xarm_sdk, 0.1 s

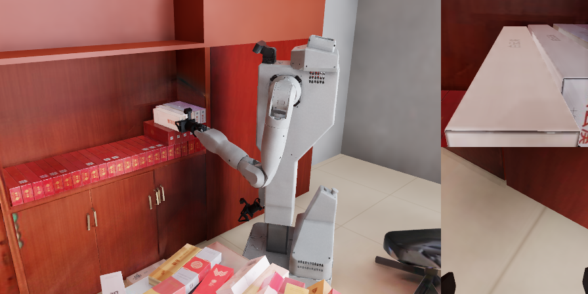R 291 -317 -237, 74 1 -67, 1 -100 0, 89. L 629 -84 485, 83 -55 3, -55 -83 2, 43. Base. Camera -184 1995 1138, 24 -91 -34, -97 -26 0
right.set_servo_cartesian([291.5, -316.7, -236.6, -179.9, -48.0, 0.4])
right.set_gripper_position(843)
left.set_servo_cartesian([629.0, -83.7, 484.7, 37.2, -88.1, 109.4])
left.set_gripper_position(409)
base.move(0.0, 0.0, 0.0)

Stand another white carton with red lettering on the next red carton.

right.set_servo_cartesian([291.3, -316.7, -236.6, -179.9, -48.0, 0.4])
right.set_gripper_position(841)
left.set_servo_cartesian([627.6, -89.3, 484.9, 28.0, -88.2, 118.3])
left.set_gripper_position(342)
base.move(-0.1, 0.0, 0.0)
